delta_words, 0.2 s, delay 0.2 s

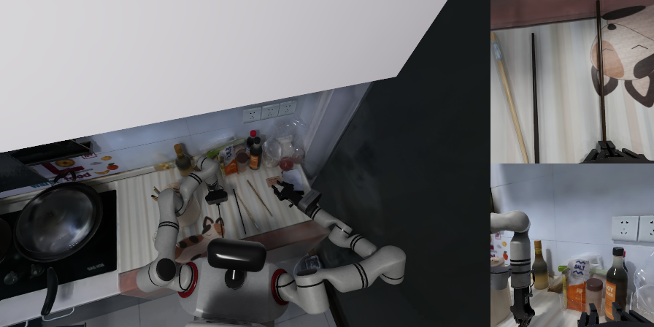R 166 1030 494, -68 24 69, 71 0 70, 26. L -110 1238 490, 9 99 -13, -98 6 -19, 4. Camera 1251, 2 86 51, 100 -2 0

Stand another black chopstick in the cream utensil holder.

R left 31 down 46 near 11 tipnear 16 cw 2 tipright 8 open 1 L left 5 up 93 away 10 tipaway 5 cw 5 tipright 5 close 4
